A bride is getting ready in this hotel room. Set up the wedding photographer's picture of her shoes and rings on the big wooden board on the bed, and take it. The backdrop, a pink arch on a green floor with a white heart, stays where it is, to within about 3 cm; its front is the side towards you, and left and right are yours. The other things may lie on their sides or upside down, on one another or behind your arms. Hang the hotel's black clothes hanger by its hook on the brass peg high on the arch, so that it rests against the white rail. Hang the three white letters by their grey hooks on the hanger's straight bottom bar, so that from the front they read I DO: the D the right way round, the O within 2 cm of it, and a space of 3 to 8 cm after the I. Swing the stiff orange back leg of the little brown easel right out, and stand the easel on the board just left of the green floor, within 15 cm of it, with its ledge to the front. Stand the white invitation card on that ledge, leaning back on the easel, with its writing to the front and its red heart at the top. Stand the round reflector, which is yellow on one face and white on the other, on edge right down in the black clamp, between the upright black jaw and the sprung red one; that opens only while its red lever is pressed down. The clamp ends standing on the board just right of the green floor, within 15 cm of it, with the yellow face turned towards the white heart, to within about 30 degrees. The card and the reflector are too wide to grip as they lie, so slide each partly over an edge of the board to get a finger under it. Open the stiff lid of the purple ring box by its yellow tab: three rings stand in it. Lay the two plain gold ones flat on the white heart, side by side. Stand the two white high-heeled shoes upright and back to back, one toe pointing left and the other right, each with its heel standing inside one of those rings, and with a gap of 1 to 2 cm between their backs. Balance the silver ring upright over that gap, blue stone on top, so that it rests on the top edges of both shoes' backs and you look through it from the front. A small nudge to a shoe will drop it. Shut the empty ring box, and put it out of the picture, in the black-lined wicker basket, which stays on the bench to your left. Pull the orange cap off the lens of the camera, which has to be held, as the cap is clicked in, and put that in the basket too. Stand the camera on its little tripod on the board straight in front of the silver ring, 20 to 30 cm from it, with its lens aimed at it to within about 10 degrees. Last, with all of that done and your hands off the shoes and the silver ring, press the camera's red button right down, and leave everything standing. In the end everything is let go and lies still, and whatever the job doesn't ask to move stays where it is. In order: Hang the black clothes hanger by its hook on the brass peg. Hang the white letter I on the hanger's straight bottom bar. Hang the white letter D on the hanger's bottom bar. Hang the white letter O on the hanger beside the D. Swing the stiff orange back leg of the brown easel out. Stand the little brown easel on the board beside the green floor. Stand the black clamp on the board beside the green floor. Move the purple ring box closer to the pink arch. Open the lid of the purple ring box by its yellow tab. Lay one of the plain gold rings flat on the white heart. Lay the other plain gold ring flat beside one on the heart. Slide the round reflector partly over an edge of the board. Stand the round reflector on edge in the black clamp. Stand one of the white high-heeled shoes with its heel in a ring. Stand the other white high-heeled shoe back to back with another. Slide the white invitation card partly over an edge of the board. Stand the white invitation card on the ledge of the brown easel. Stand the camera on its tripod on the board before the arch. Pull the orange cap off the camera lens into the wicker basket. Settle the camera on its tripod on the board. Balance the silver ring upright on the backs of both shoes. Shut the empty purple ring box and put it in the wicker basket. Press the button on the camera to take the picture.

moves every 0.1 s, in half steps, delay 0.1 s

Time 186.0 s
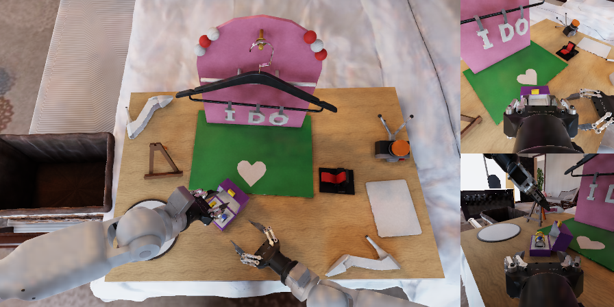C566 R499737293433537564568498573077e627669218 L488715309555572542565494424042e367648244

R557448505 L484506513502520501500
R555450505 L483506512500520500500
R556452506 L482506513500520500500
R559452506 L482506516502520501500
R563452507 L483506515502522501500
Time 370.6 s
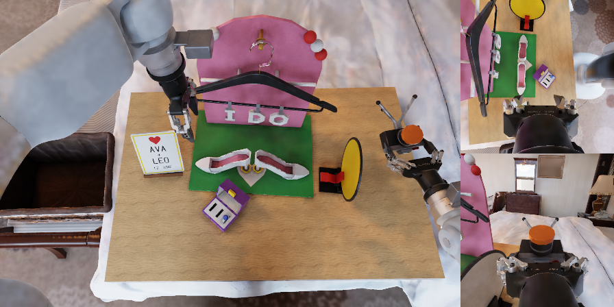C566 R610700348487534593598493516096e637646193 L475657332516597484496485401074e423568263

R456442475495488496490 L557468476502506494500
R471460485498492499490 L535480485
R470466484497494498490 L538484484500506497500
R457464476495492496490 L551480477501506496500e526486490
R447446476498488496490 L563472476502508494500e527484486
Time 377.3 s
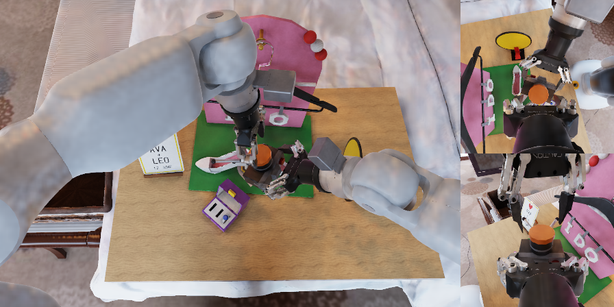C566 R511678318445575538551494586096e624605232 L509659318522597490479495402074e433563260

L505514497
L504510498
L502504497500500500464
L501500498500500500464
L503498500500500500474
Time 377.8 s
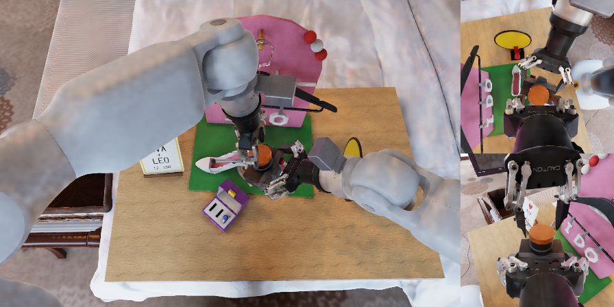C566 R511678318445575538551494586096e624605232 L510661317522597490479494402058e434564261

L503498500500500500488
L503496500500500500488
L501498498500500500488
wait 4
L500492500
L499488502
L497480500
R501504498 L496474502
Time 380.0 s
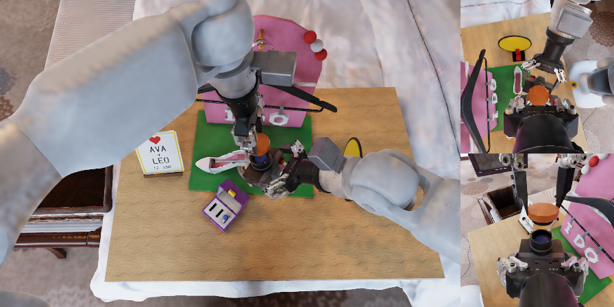C566 R511678318445575538551494586096e624604232 L508649318522597489479494402051e433562257

hold
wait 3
L477512510502504504490
L454524517505508507490
Re490470497 L441532517504510508490
Re485462496 L439534518504512511490
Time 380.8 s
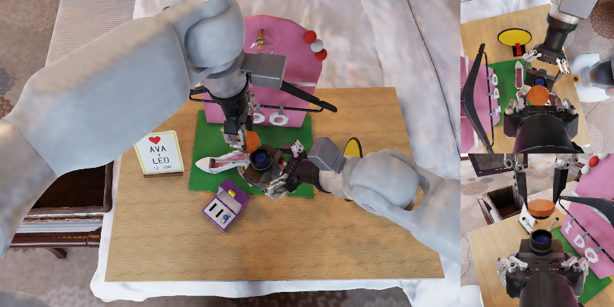C566 R511678318445575538552495586096e624604232 L501652321518598492475496403051e432562257

R502496501 L445532518503510510490e472516513
L444532516504510508490e466518514
Re485466496 L445532515504512508490
Re481458495 L442534515505512509490
L464524510503506505490
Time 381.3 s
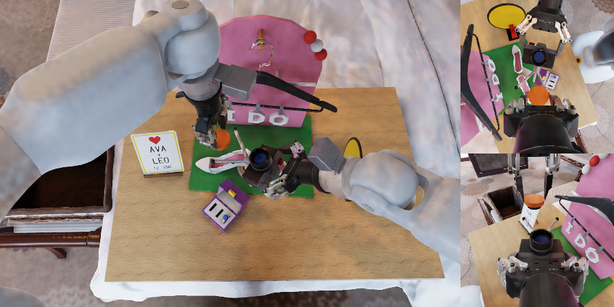C566 R511678318445575538551495586096e621599232 L486659326508600495465499406051e426565259

L461522507501506506490
L448528515504510508490
Re482464496 L435536517503510510490
Re480462497 L464524507501508506490
R503500502 L463522504501508506490
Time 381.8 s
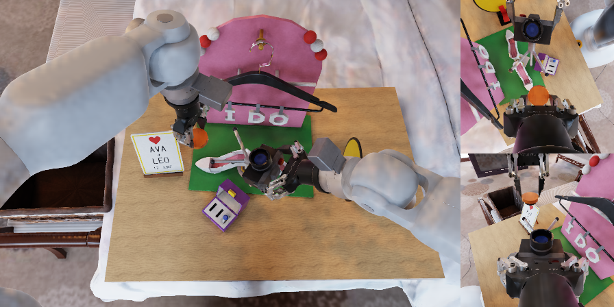C566 R511678318445575538551495586096e619594231 L474666330501600498457499410051e422566259

L447528509504512508490
L434534509503512510490
Re484474498 L463520501501508506490
R493506499504494501490e483474502 L463520501499508504490
R486510499510490497490 L448528505499514507490
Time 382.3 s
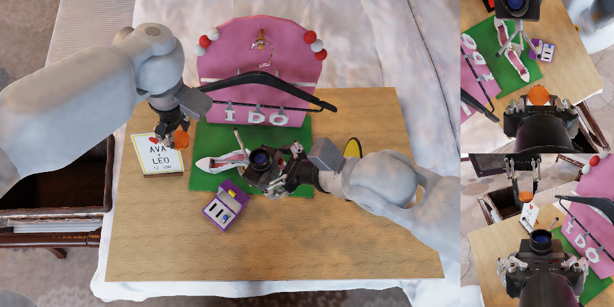C566 R511678318445574538551494586096e617591231 L462672332495600500449498414051e419567259

R481516492510490497490 L433536503500514510490
R486512492504492498490 L462524500501508506490
R482516491507490498490 L461524497499510504490
R474520494514486498490 L447530499499516507490
R466528485514482498490 L434536499498514509490
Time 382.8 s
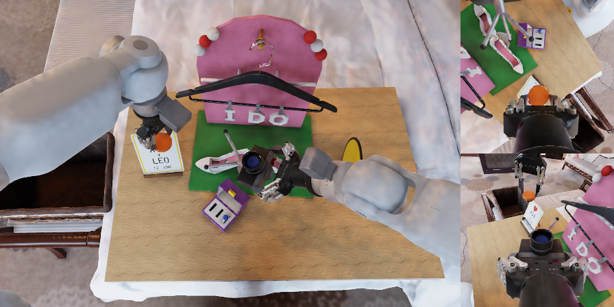C566 R506680317443572540542485589096e615590234 L449678334488599502439494421051e415569259

R480522489507490498490 L464522497499508504490
R479518488508490496490 L464524494498510503490
R472518488515484497490 L450532496498518506490
R462524480517480498490e496518525 L437540493497516508490
R478520485508490499490e499516517 L463526491496510505490
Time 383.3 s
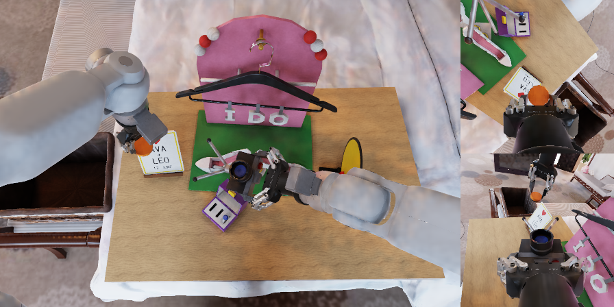C566 R499684315439568541529472591096e613591238 L435685334482598504430490429051e410571259

R475514483507490501490 L465528490498510503490
R468510485514484501490 L452534493498518506490
R462516477516480500490 L440544486495518506490e458528498
R480516484508488499490 L467528489496510502490e467522499
R479512481508488499490 L472532488496512499490
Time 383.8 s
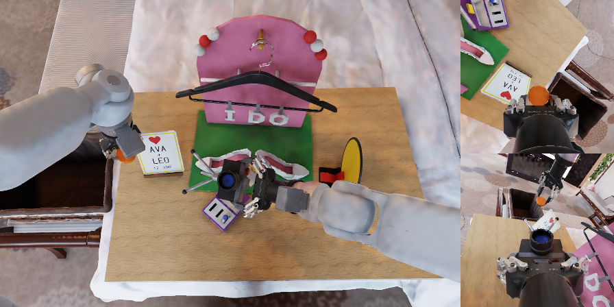C566 R492687312435564541518461590096e612594243 L423693333477597504422484439051e404575258

R472510480516484500490 L459538490498520503490
R464514471516482500490 L447552483496520502490
R478514480507490501490e497512513 L470534486497512500490
R479510478507488501490e498514512 L472536488498512499490
R473506476514484501490 L468546492500520497490
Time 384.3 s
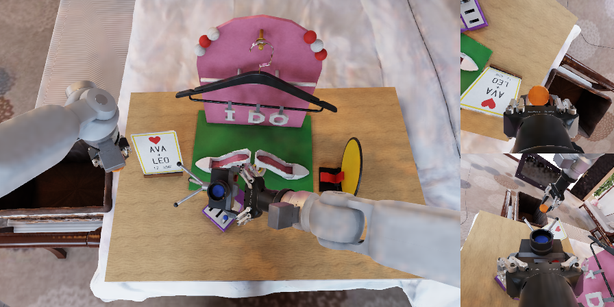C566 R486689308430559540507450586096e610596247 L413701331477597506414482452051e396581257

R468506472517480501490 L457560484497520498490
R466510465517480501490 L463564491501520496490
R469508465517480501490 L469566501505522491490e440558483
R473510463514482501490 L476558499503518490490e448554482
R472508465517480501490 L482556513508516486490
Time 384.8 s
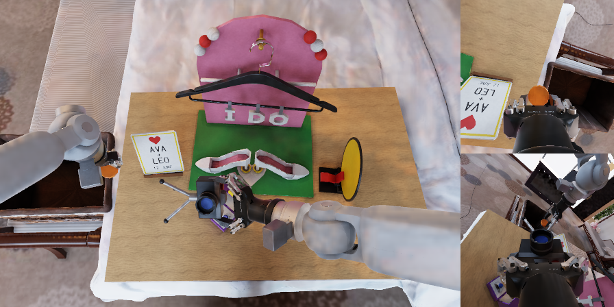C566 R478689302423552538494435576096e608599251 L403716331482598513406486470051e385591254

R470508458520476501490 L481554533515518484490
R476508466513482500490e494514513 L484546520511510486490
R479510465513484500490e497516513 L480538528511508486490
R477506461520480501490 L475536547518512484490e479536494
R482506465516484500490 L475530539513508487490e488524498
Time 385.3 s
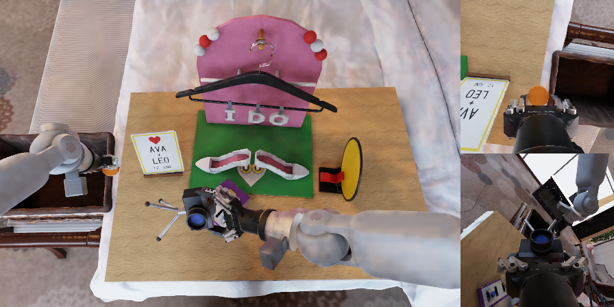C566 R472689294417545533482423561096e606601254 L399728339498596526401502484051e375603250

R483510464514484501490 L459530526507510491490
R481508459520480501490 L451532530507516491490
R487512462514482498490 L449530523505510494490e503516515
R489510466514482498490 L445524508498512499490e514500527
R489510463518480499490 L435524495492516504490
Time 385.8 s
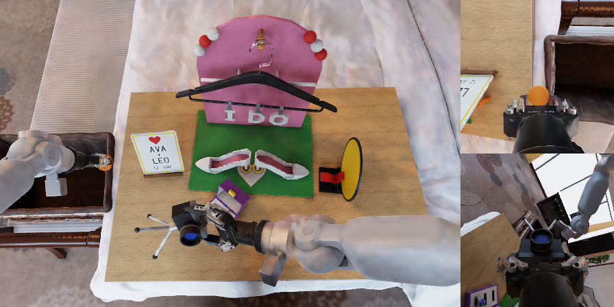C566 R467690286412539526474413543096e604603257 L389735345510594532401511496051e374609252

R491512467514484498490e495510509 L435526492491512505490
R492514468515484497490e495510509 L438520481485512509490
R493510464521480499490 L437514470480512512490
R495510468516484500490 L446508478484510510490e530490539
R499518469517484498490 L447504473481508511490e536488541
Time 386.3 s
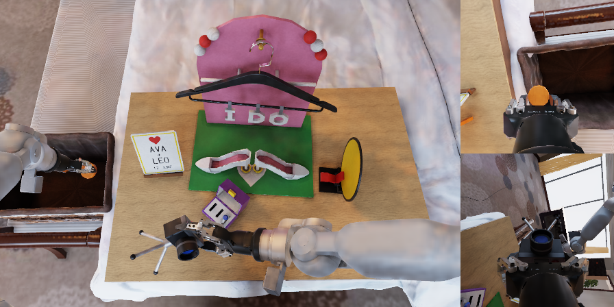C566 R464691279408536519468408521096e602604260 L375740341507598518400506508051e378609259

R499518463524478496490 L437502463475510516490
R500518474514486496490 L455498477483506512490
R502516478515484497490 L465496483487504510490
R505520471525478497490 L466496475484504510490
R510526472529476495490 L476496486491502505490
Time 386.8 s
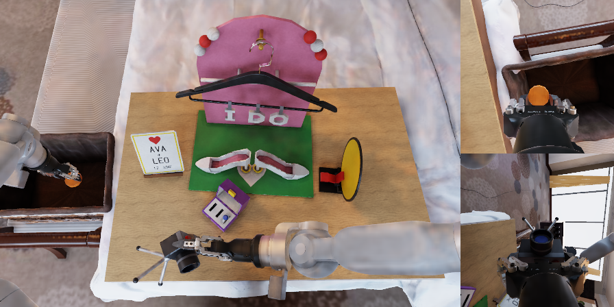C566 R464694272407534511466406497096e600604262 L364740333498600501401498514051e385608267

R511526476528476494490 L491500498
R515526481528478494490e495498503 Le509496507
R517524485528478494490e498500503 Le509496507
R513518493515488497490
R512516497514490498490
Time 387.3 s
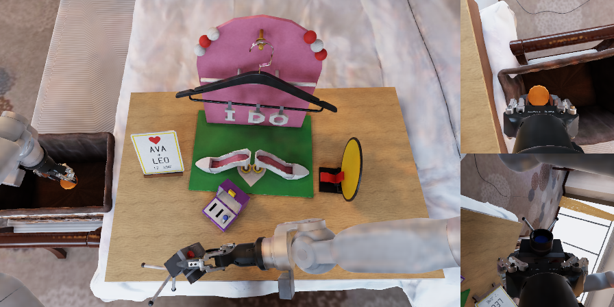C566 R466699267406535501467412466096e597604263 L361740332497600498401497514051e387607269

R513518493518484496490
R515520494517484495490
R515516497517486495490
R517516498517486495490
R517516498518486496490
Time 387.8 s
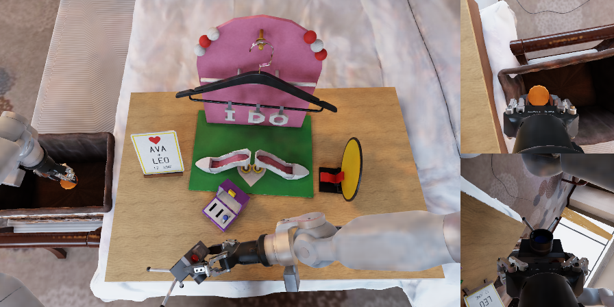C566 R468701266407537494471420448096e596602264 L361740332497600498401497514051e387607269

R513514500512490497490
R508510499
R506506499
R505506497
R505506497
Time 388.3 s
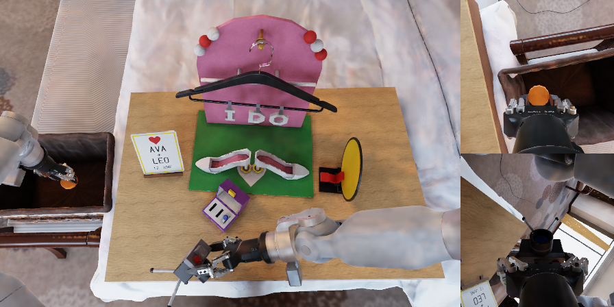C566 R470703267408538492474424440096e594601264 L361740333497600498401497514051e387607269

R505506497
R502502497
hold
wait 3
R507506501511492499490 L500518500
R514512501525482497490 L500538500
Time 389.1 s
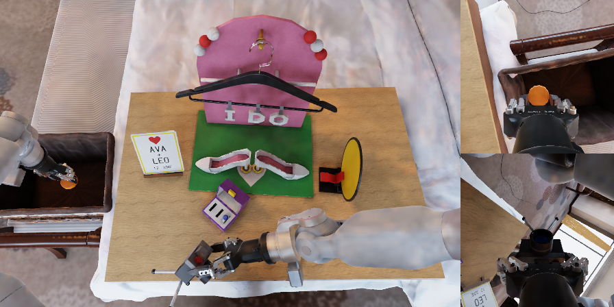C566 R470704266408539491474425439096e594601264 L361740333497600498401497514051e387608270

R519512508530476498490 L500558500
R520510511528474500490 L499568502
R511508512518486499490 L498544499
R511506512517486498490 L500544500
R516506505524476499490 L499558507502502501490
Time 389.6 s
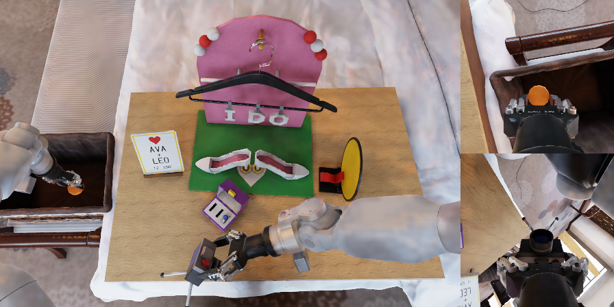C566 R474706266411542482487440421096e591598265 L361753332497600498401497514051e388617274

R511504512517486501490e501500498 L498546499
R513504510517484501490e503502500 L498544499
R516504505522476502490 L501558508
R510500510514484501490 L500546500
R510500510514484501490 L498544499
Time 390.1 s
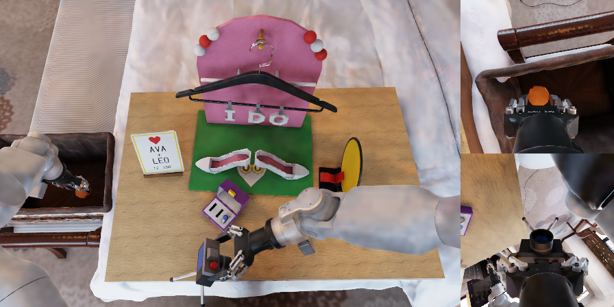C566 R478707267415546474503454411096e589597265 L361767332496600498401497515051e391627278

R515502504522474502490 L501558506
R509502507517484501490 L503546500e519538518
R509502507516482500490e504504501 L500546500e520540516
R516502502520472501490e503506502 L495558503
R508498509513484503490 L497546495
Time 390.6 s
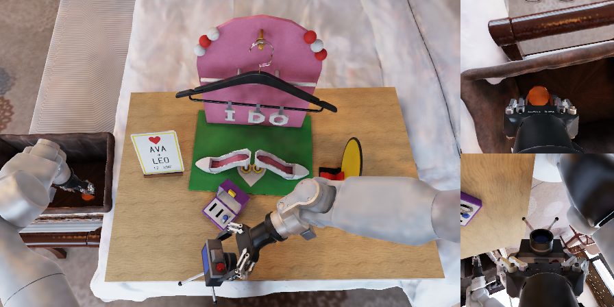C566 R482708266422551464521468408096e587596265 L361779333497600499401497515051e394638281

R509500507512482502490 L497544500
R517502501517470501490 L501556508502500501490
R519504508522466502490 L501564498
R519504508520466501490e498510506 L500554500
R519504508518466499490e502514507 L498542503
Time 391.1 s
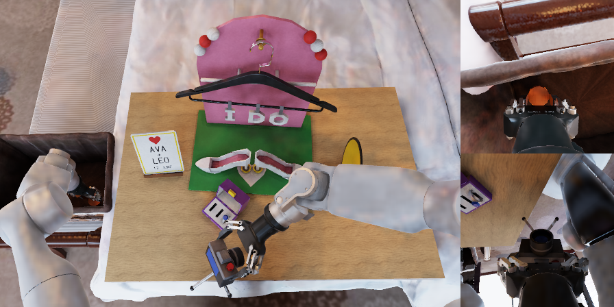C566 R487709266432556453545481413096e585595267 L361793332496600498401496515051e398654282

R517502508518468504490 L498536503
R518504509516466502490 L498526503
R518506509516466500490 L499522502
R518506512517466501490e504526511 L499512502
R521506512516464500490e514536511
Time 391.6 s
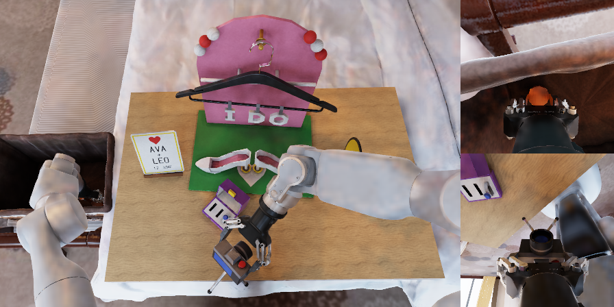C566 R493711267450564442571493430096e582597269 L361800332496600498401496516051e401665280

R516504518514466501490
R516506518514466501490
R515506520516466500490e496530515
R515508522514464498490e502542517
R509506527512466502490
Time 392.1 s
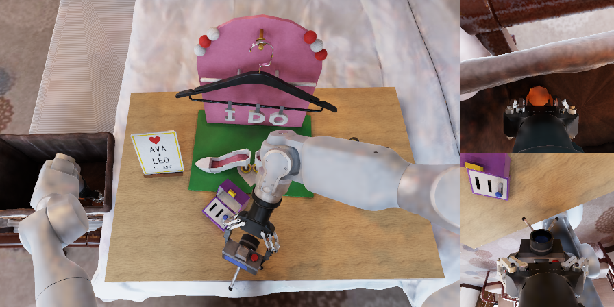C566 R500713270472573438590499457096e581603272 L361801333496600498401496516051e401666279

R508508529513468500490
R502504520508480499490
R503502515507484501490e504530508
R506504518507482501490e511536509
R500502516506486502490 Le508496506
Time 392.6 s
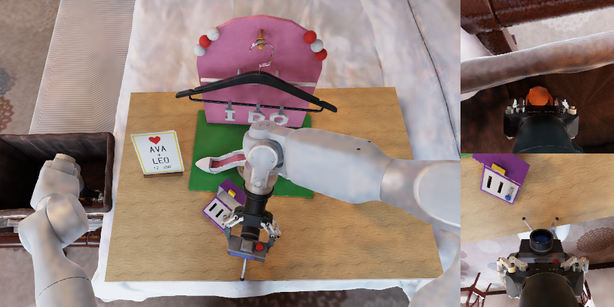C566 R503714275488579440598500480096e578608275 L361801333496600498401496515051e401666280

R502504514504488501490 Le508496506
R503502512506486499490 L496498499
R504504514507484501490
R503502512506486499490e498516506
R501500508503494500490e503516502
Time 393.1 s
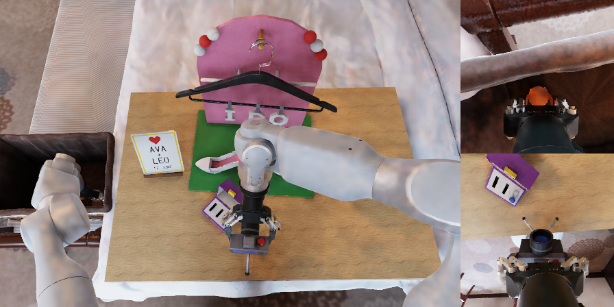C566 R505715278496582442600500494096e576610276 L361800333496600498401496515051e402665280

R493500502
hold
hold
hold
hold
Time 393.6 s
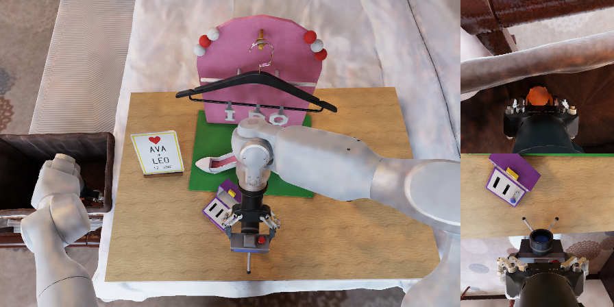C566 R505715279497582443600500495096e576612277 L361800333496600498401496515051e402665280

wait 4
R502510501 L500500500500500500516
R500518503499502502490 L500500500500500500516
R502526501 L500488500500500500513
R503530502499504502490 L500476500
R503530500e510530503 L496462499
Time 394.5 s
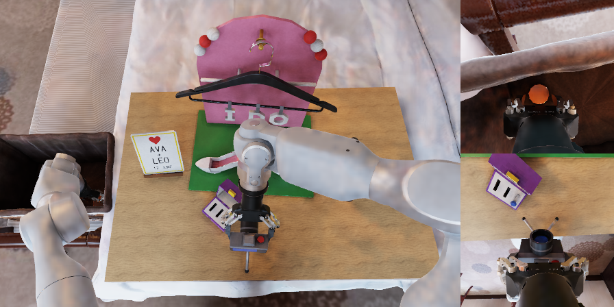C566 R504718279495582443600502494096e577614277 L361799333496600499401496516066e402663281

R503526500e510530503 L497456495
R500520497 L498442496
R500516500 L501432496
R500510500 L500456497
R501506498 L501456496
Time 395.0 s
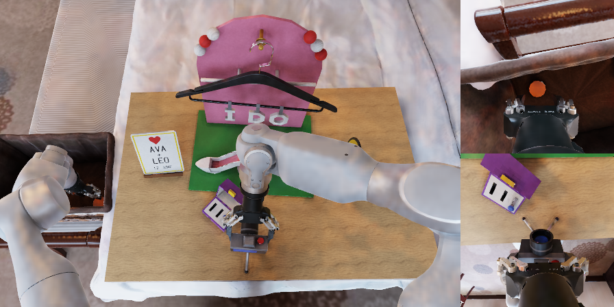C566 R505724280494582443600502493096e578620278 L361786333496600499401496515066e398646283

R500506497 L499442492
R501508498 L497436500
R501506498 L500438497
L498434493e473434476
Re506508499 L498436496e471440472
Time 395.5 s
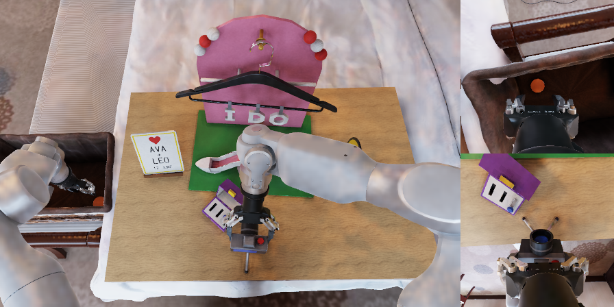C566 R505725280494582443600502492096e578620278 L361771333495600498401495516066e395631282

Re506508499 L507436501
L507432501
L498438499
L498442496
L499446494
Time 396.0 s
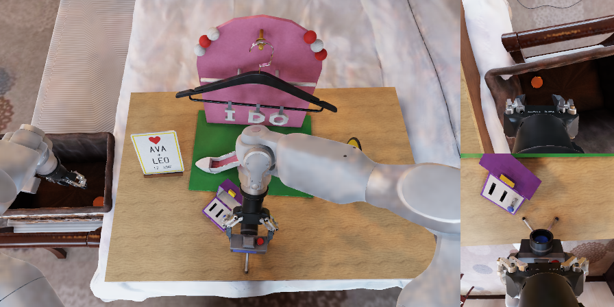C566 R504725279494582442600502493096e578621278 L361755333495600499401496516066e391617276

L501452498e481466472
L501462496e481476472
L504478501
L503482502
L501482496
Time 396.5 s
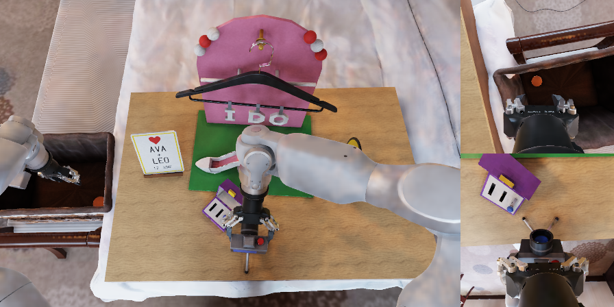C566 R505725279494582442600502493096e578621278 L361745333496600499401496515066e389610272

L500480497
L500484497
L500486497
L501486496
L500486497
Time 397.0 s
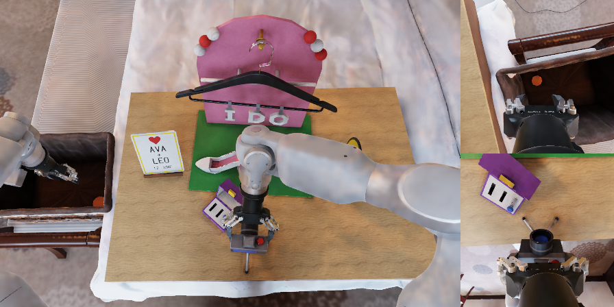C566 R505725279494582442600502493096e578621278 L361741333496600499401496515066e388608270

L500490497
L500496497
hold
hold
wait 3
R500500500499500502514
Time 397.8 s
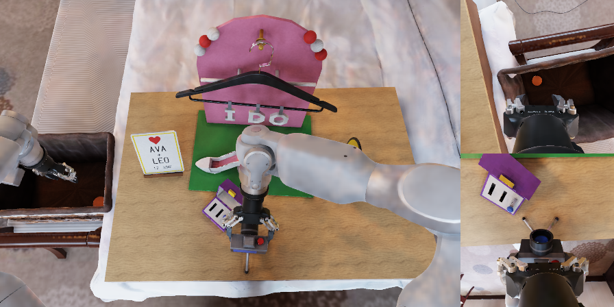C566 R505725279494582442600502493096e578622278 L361739333496600499401496515066e388606270

R500500500499500502505
hold
hold
hold
hold
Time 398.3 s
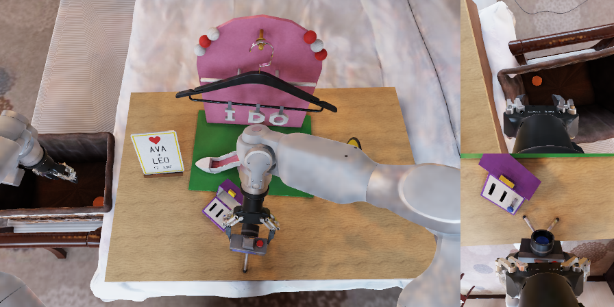C566 R505725280494581442600503493100e578621278 L361739333496600499401496515066e388606270

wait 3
R500492500
R500482503
R499468507506500499500
R498460509508500499500
R499450507514500498500
R501444508518500499500
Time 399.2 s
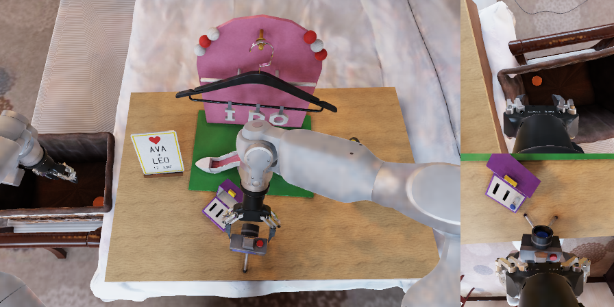C566 R505719280494583445600502492100e580617277 L361739333496600498401496515066e388606270

R499446507520500501500
R499454507518500499500
R500474503510498500500
R499490502e497482495
Re494488498
